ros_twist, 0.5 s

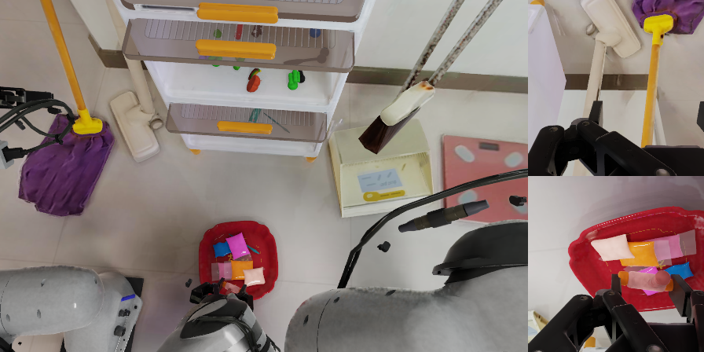R 53 55 101, 45 -16 -88, 21 98 -7, 51. L 349 440 404, 50 2 -86, 0 100 2, 89. Camera 30 -22 969, 33 2 -94, 7 -100 0

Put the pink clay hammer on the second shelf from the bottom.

right_twist: {linear: {x: -0.001, y: 0.001, z: -0.001}, angular: {x: 0.00, y: 0.00, z: 0.00}}
right_gripper: {position: 0.011}
left_twist: {linear: {x: 0.000, y: 0.000, z: 0.000}, angular: {x: 0.00, y: 0.00, z: 0.00}}
left_gripper: {position: 0.089}
